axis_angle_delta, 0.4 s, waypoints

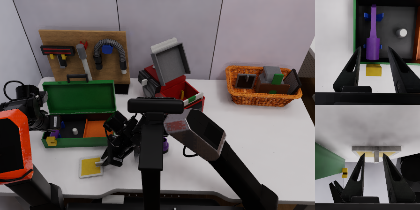R 160 189 30, -10 63 -77, -98 -17 -1, 27. L 250 385 94, 53 4 -85, 9 -100 0, 40. Camera -385 -19 859, 70 2 -71, 3 -100 0

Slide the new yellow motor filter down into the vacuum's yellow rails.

right position: 0.0 0.3 -0.4; rotation: 0.06 0.66 0.75 0.2; gripper: 0.0
left position: 0.0 0.0 0.0; rotation: -0.43 0.88 0.19 0.1; gripper: 4.0
